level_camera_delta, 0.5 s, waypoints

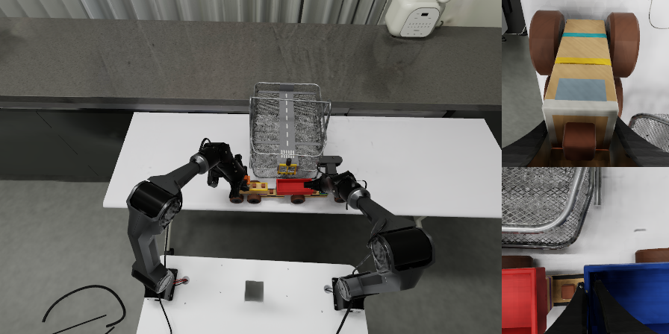R 248 856 453, 0 89 45, 100 0 0, 4. L -25 851 454, 37 93 0, 2 -1 100, 31. Camera 938, -1 85 53, 100 1 0

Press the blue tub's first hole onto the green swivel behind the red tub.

R503525482489502499496 L500500500500500500486
